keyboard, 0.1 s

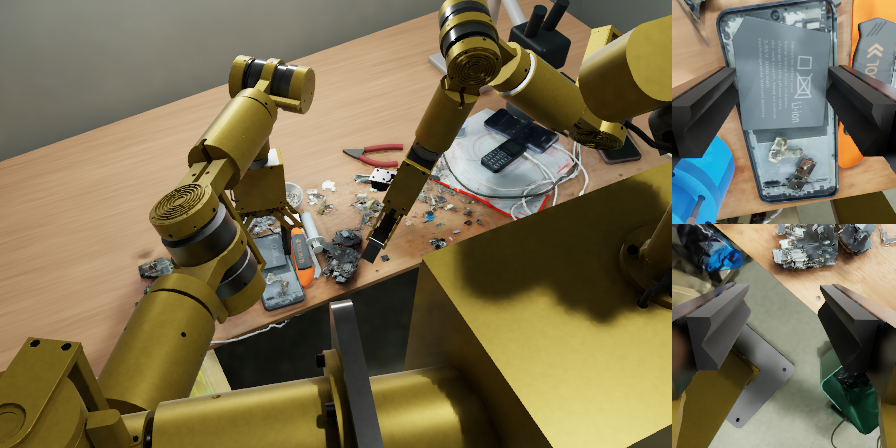R 64 827 671, -25 97 7, 42 4 91, 45. L -124 937 738, 1 100 -1, 98 0 22, 58. Camera 953, 0 76 65, 100 0 0

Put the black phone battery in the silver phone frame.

L> r2 w1 z10
